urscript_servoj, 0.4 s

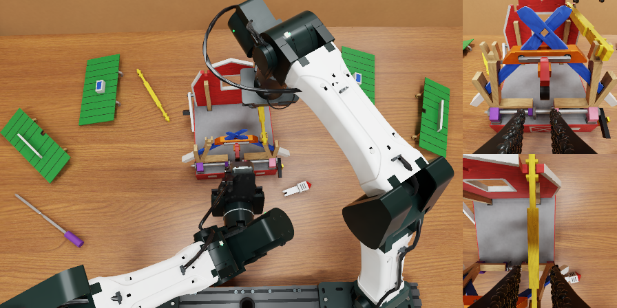R joints 31 121 127 -83 7 28, 397 -40 226, 25 1 -97, 4 -100 0, 25. L joints -66 86 37 2 -60 -41, 262 24 152, 93 4 -36, 4 -100 -3, 23. Camera 67 33 789, 35 0 -94, -2 -100 0
servoj([0.5453, 2.1056, 2.2186, -1.4443, 0.1185, 0.4854]) # right
rq_move(189) # right
servoj([-1.1457, 1.5087, 0.6445, 0.0401, -1.0461, -0.7159]) # left
rq_move(196) # left

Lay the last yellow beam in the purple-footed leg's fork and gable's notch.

servoj([0.5315, 2.0675, 2.2381, -1.4113, -0.1047, 0.4853]) # right
rq_move(191) # right
servoj([-1.1137, 1.3132, 0.7818, -0.2579, -0.9695, -0.8013]) # left
rq_move(194) # left
